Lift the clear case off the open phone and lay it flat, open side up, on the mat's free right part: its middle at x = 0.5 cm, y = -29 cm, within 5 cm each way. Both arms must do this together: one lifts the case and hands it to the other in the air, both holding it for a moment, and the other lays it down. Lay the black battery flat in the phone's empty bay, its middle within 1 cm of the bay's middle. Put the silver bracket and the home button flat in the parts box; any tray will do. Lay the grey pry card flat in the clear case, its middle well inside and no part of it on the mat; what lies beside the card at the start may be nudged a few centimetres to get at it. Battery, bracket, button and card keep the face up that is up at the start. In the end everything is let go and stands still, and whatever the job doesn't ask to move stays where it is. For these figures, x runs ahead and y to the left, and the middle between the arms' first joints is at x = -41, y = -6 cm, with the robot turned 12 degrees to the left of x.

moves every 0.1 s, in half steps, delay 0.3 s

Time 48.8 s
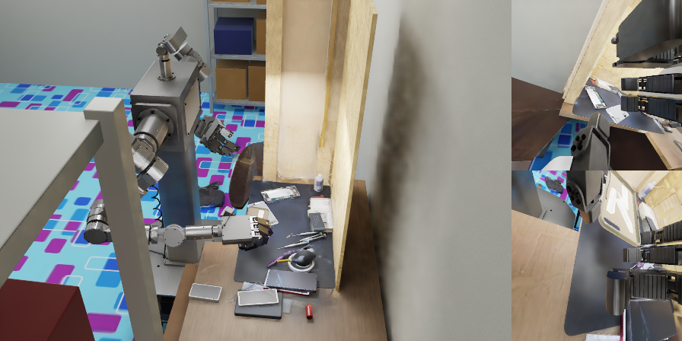C534 R495808583512585552409488540062e371773554 L476789700564575482543446427033e393767791

R496506482497502499500 L498504505502500505500
R494508476496502500500 L498506510502500510500
R495508474496502500500 L498508510502500510500
R496508476496502500500 L498508510504500509500
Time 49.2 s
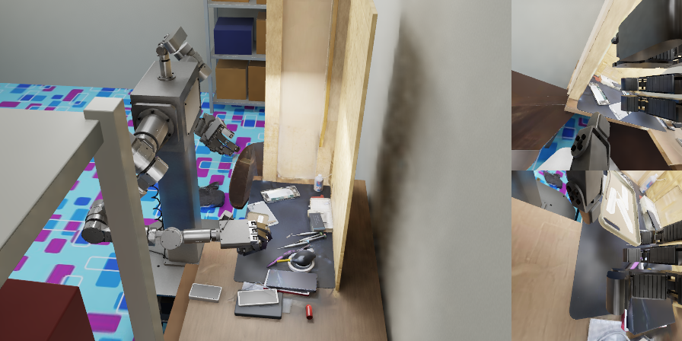C534 R494809579512586550410489542062e370772554 L476790701560579484547450427033e393766793

R493510475496502500500 L498508510504500509500
R493508475496502500500 L498508510502498510500
R497506484 L499504507501498508500
R497506484498502501500 L497506508503500507495
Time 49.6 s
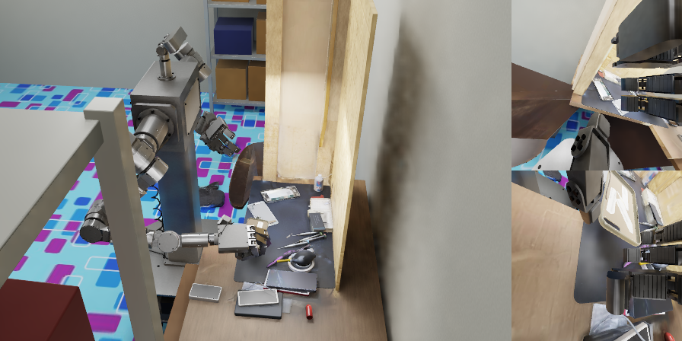C534 R493811573514588546410491544062e369771554 L476792704553584486550456426033e393765796

R494508476496504500500 L497510508504500509495
R494510476e498500514 L497510508503500512500
R495510478496502500500 L496508511502500510500
R495510478 L498508510503498507500
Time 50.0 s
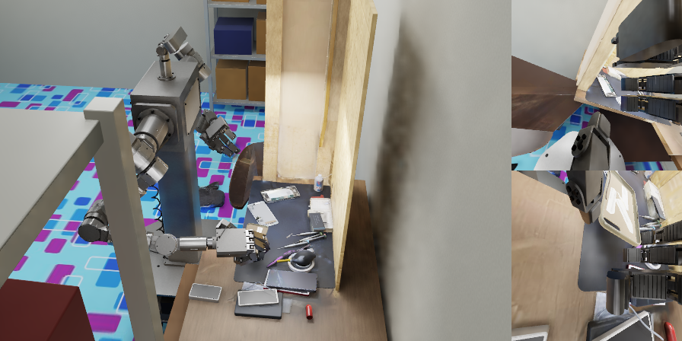C534 R492813569514589543411492545062e368770555 L475793705547588488554461425030e394764798

R495506480 L497508508503498507500
R497506484498502501500 L496508506501500508500
R498508486 L496508506501500508493
R497508488497500499500 L499508507503500507493
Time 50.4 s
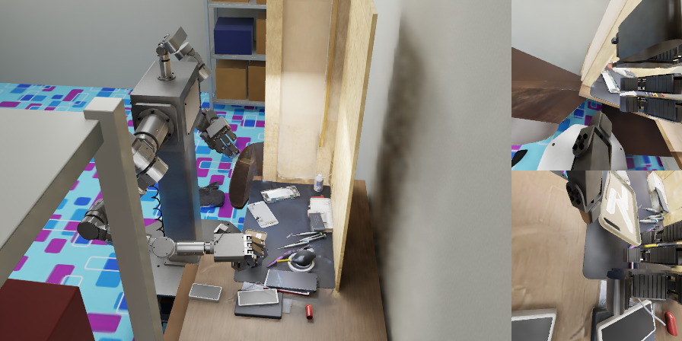C534 R491815565515590541412494546062e367770556 L474795707541591490557466425028e394763801

R498508490 L498506505503500507500
R498508490 L498506505502500505500
R498508490498502501500 L498506505502500505500
R499506492 L498506505502500505500
